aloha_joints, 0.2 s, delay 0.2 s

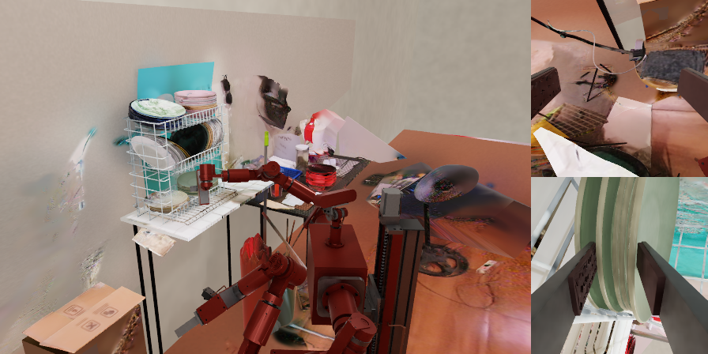R joints 31 89 -50 -33 80 93 -3, 641 -577 59, 29 -86 -42, 12 -40 91, 30. L joints -24 53 115 112 90 140 -37, 475 399 68, 75 -6 -66, -34 -89 -31, 94. Torso joints 360. Base. Head -60 15. Camera 249 1248 794, 3 -94 -34, -100 -4 0
[-0.425, 0.925, 2.000, 1.957, 1.572, 2.445, -0.651, 1.00, 0.543, 1.552, -0.871, -0.578, 1.402, 1.625, -0.054, 0.32, 0.360, 0.000, 0.000, 0.000, -1.042, 0.261]

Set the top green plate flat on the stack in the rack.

[-0.425, 0.925, 2.000, 1.957, 1.572, 2.445, -0.651, 1.00, 0.545, 1.552, -0.868, -0.551, 1.405, 1.624, -0.087, 0.46, 0.360, 0.000, 0.000, 0.000, -1.039, 0.261]
